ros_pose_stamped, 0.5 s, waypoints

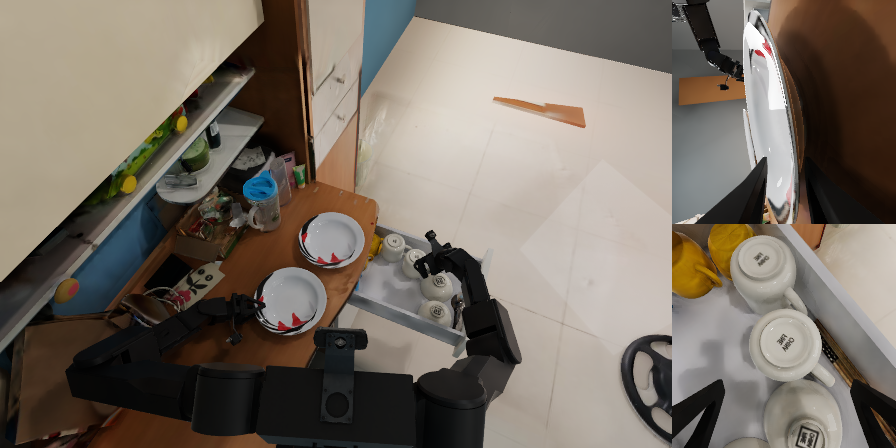R 575 -278 -30, 45 35 -82, 58 -81 -3, 99. L 333 257 36, 30 -88 -36, -13 34 -93, 29. Camera -141 -5 1199, 57 4 -82, 7 -100 0
right_pose: {position: {x: 0.5748, y: -0.2782, z: -0.0304}, orientation: {x: -0.911, y: -0.287, z: -0.279, w: 0.102}}
right_gripper: {position: 0.0989}
left_pose: {position: {x: 0.3330, y: 0.2572, z: 0.0362}, orientation: {x: -0.139, y: 0.812, z: -0.559, w: 0.090}}
left_gripper: {position: 0.0289}

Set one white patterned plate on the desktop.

right_pose: {position: {x: 0.5813, y: -0.2752, z: -0.0352}, orientation: {x: -0.911, y: -0.288, z: -0.276, w: 0.102}}
right_gripper: {position: 0.1000}
left_pose: {position: {x: 0.3231, y: 0.2880, z: 0.0512}, orientation: {x: -0.140, y: 0.813, z: -0.558, w: 0.093}}
left_gripper: {position: 0.0298}
